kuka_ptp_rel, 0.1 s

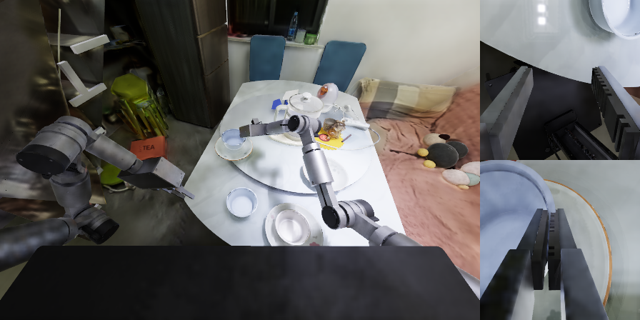R joints 148 -106 -89 -51 14 67 -9, 731 -23 113, 60 47 -65, 40 -88 -27, 3. L joints -122 -83 126 -137 -58 123 -69, 389 171 151, 1 -47 -88, -23 -86 45, 36. Torso joints 533. Base. Head 0 50. Camera 144 0 622, 64 0 -77, 0 -100 0

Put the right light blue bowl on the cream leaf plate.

R: PTP_REL {A1 -0.47, A2 0.00, A3 -0.09, A4 0.00, A5 0.00, A6 -0.58, A7 -0.22}
R: GRIP(0.0)
L: GRIP(36.1)
